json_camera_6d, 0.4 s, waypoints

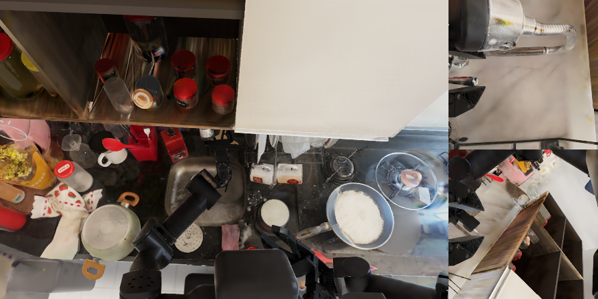R 134 252 855, -74 -67 -7, 61 -61 -50, 40. L -35 -140 1099, -12 -97 20, 99 -11 6, 43. Camera 1197, 1 -43 -90
{"right": {"position": [0.134, 0.252, 0.855], "rotation": [-0.293, 0.415, -0.862, 0.611, -0.612, -0.502], "gripper": 0.040}, "left": {"position": [-0.035, -0.140, 1.099], "rotation": [0.034, -0.207, -0.978, 0.992, -0.114, 0.059], "gripper": 0.043}}

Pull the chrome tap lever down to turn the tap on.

{"right": {"position": [0.134, 0.250, 0.855], "rotation": [-0.295, 0.424, -0.856, 0.604, -0.611, -0.511], "gripper": 0.040}, "left": {"position": [-0.049, -0.119, 1.096], "rotation": [0.033, -0.219, -0.975, 0.992, -0.111, 0.059], "gripper": 0.044}}
